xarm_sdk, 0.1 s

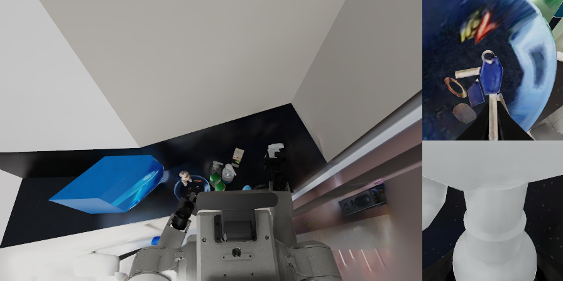R 540 -308 99, 95 -9 -31, -10 -100 0, 64. L 306 142 86, 60 -22 -77, -42 -91 -7, 8. Camera 46 57 1301, 44 -1 -90, -3 -100 0
right.set_servo_cartesian([539.9, -307.5, 99.1, 179.4, -71.8, -5.0])
right.set_gripper_position(607)
left.set_servo_cartesian([306.3, 142.2, 86.0, -174.8, -39.8, -28.1])
left.set_gripper_position(73)

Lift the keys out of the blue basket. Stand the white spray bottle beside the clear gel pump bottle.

right.set_servo_cartesian([541.1, -306.7, 103.6, 180.7, -72.4, -5.6])
right.set_gripper_position(224)
left.set_servo_cartesian([298.5, 140.5, 106.8, -174.1, -40.8, -31.4])
left.set_gripper_position(0)
